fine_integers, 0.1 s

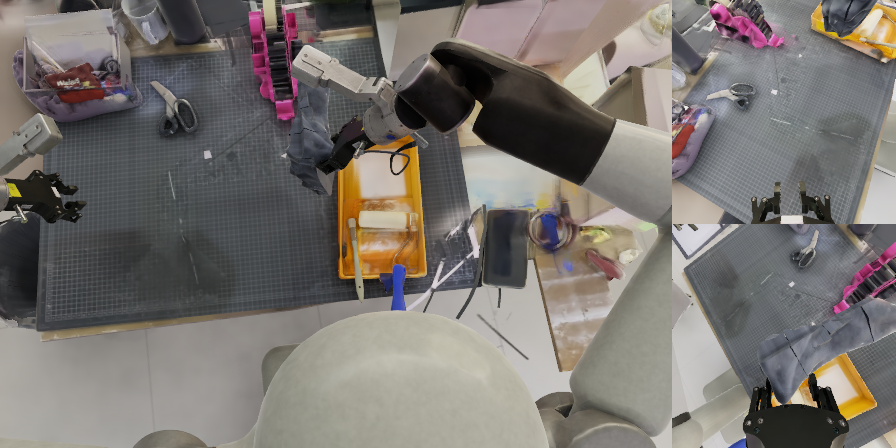R 451 3 263, 13 49 -86, 83 -53 -17, 48. L 440 447 194, 21 -39 -90, -89 -46 0, 24. Camera 116 30 1066, 26 -3 -97, -10 -99 0
45091,335,26264,-24034,-12525,-5001,4847,44001,44676,19442,24410,-14823,5668,2437

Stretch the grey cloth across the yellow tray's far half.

45094,352,26268,-24034,-12523,-4999,1023,44003,44672,19443,24413,-14836,5662,2486
